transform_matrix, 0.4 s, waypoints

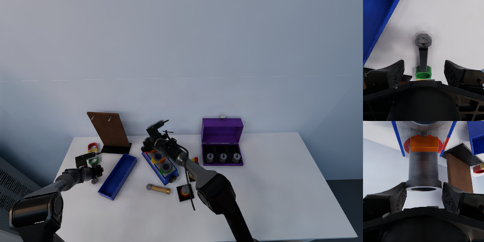R 503 95 145, 62 49 -61, -61 79 1, 51. L 374 386 54, 47 16 -87, -32 95 0, 73. Camera -60 -53 916, 67 -2 -74, -3 -100 0
right matrix: -0.485 -0.614 0.623 0.503 -0.366 0.789 0.493 0.095 -0.794 0.011 -0.608 0.145; gripper: 0.051
left matrix: -0.823 -0.317 0.472 0.374 -0.273 0.949 0.160 0.386 -0.498 0.003 -0.867 0.054; gripper: 0.073

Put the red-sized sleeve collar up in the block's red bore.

right matrix: -0.481 -0.617 0.623 0.502 -0.361 0.787 0.501 0.094 -0.799 0.017 -0.601 0.125; gripper: 0.038
left matrix: -0.823 -0.316 0.472 0.374 -0.273 0.949 0.160 0.385 -0.498 0.003 -0.867 0.054; gripper: 0.074
